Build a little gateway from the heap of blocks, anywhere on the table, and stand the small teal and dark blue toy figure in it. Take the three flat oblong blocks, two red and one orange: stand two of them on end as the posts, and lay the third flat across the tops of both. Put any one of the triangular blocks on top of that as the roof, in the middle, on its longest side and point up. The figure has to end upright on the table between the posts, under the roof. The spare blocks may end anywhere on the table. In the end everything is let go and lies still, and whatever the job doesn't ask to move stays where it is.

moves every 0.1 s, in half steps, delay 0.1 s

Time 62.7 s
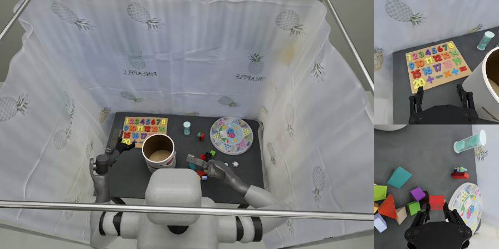C558 R525819391486576564525441576028e597757300 L414789402523558578596501472073e404777276

R520504498501522532490
R528510494499522532490
R532508497501522532490
R538514495499522530490
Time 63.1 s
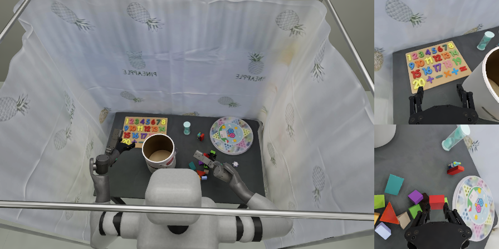C558 R529818391477570568553450569028e597761287 L414789402523558578596501472073e404777276

R540518495497522530490
R542520495497522532490e489512445
R542522495497520532490e488510447
R541528491495520533490
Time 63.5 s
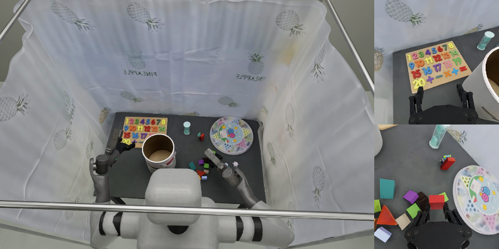C558 R536820391471564571572466560028e596763277 L414789402523558578596501472073e404777276

R544530492493518535490
R541534491493516533490
R540532493492514527490
R525528492494510521490
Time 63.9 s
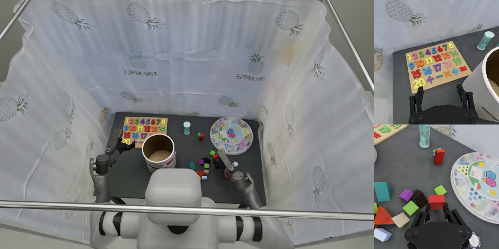C558 R543824391464559572584488552028e594764270 L414789402523558578596501472073e404777276

R520522494495508514490
R516522495495508514490
R512516495497506508490
R506516496
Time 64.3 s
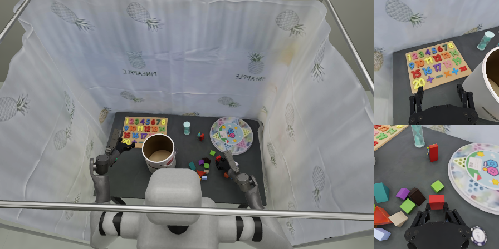C558 R547828390461557573588499548028e593764268 L414789402523558578596501472073e404777276

R500516498
R500518498
R500516498
R500514498
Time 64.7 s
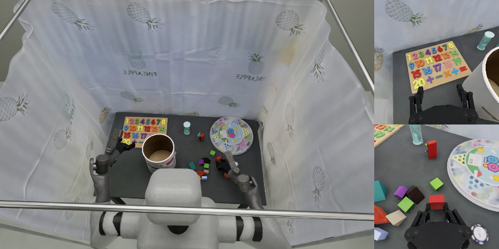C558 R547830390462557573588499547028e592765268 L414789402523558578596501472073e404777276

R498514498
R498510498500500500517
R498506498500500500517
R500504498500500500514
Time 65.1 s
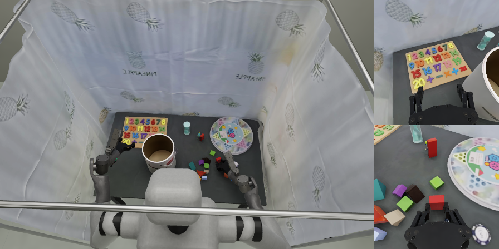C558 R547832390462557573588499547036e592765268 L414789402523558578596501472073e404777276

R500504498
R500506498
R500504498
hold
